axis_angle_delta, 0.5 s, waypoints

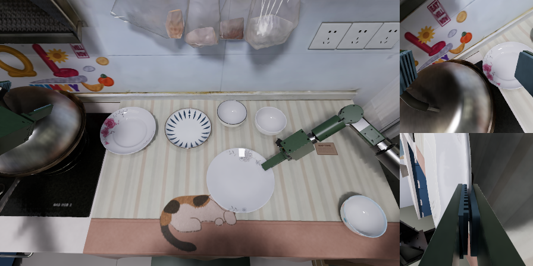R 427 -221 65, -36 75 -55, 22 -50 -83, 2. L 456 365 372, 79 -3 -61, -34 -85 -41, 86. Camera 183 -15 718, 49 2 -87, 2 -100 -1

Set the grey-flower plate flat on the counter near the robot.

right position: -4.5 9.8 -0.6; rotation: 0.09 -0.03 -1.00 9.9; gripper: 0.0
left position: 0.0 0.0 0.0
